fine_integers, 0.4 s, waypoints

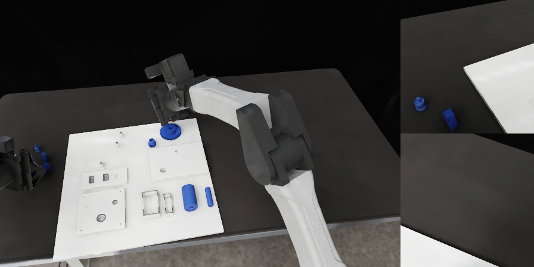R 546 -2 67, 66 30 -69, 41 -91 0, 50. L 431 359 42, 84 -36 -41, -40 -92 0, 44. Camera -117 0 707, 68 -9 -73, -14 -99 -1
54630,-156,6672,-26801,-5796,-11456,5028,43108,35941,4229,24149,-4972,15621,4397

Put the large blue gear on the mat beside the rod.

54419,-23,4010,-26865,-5935,-11238,5082,39152,33011,8880,24987,-4305,15425,4444
